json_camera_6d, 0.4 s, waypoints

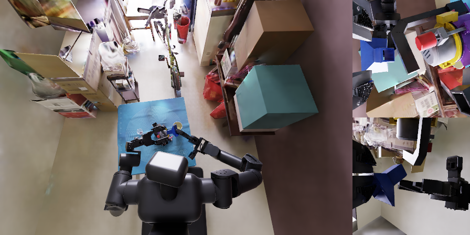R 11 96 1058, -85 -51 -15, 21 -6 -98, 4. L -74 110 1017, 87 -25 43, -26 -97 -4, 50. Camera 1341, -1 -35 -94
{"right": {"position": [0.011, 0.096, 1.058], "rotation": [-0.491, 0.857, -0.155, 0.206, -0.058, -0.977], "gripper": 0.004}, "left": {"position": [-0.074, 0.110, 1.017], "rotation": [-0.421, 0.078, 0.904, -0.256, -0.966, -0.036], "gripper": 0.050}}

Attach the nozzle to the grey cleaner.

{"right": {"position": [0.011, 0.096, 1.058], "rotation": [-0.490, 0.858, -0.155, 0.207, -0.058, -0.977], "gripper": 0.000}, "left": {"position": [-0.104, 0.130, 1.005], "rotation": [-0.478, -0.290, 0.829, -0.311, -0.827, -0.468], "gripper": 0.051}}
